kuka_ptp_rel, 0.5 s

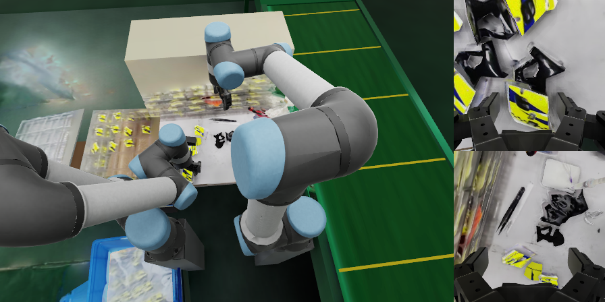R joints -170 -85 107 -112 -90 80, 470 -6 202, 0 0 -100, -94 -35 0, 85. L joints -227 -103 158 -145 -90 -37, 256 153 20, 1 0 -100, -18 -98 0, 60. Camera -157 4 924, 48 -2 -88, -7 -100 -1

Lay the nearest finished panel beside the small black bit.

L: PTP_REL {A1 0.30, A2 -0.06, A3 -0.25, A4 0.55, A5 -0.31, A6 0.32}
L: GRIP(35.3)
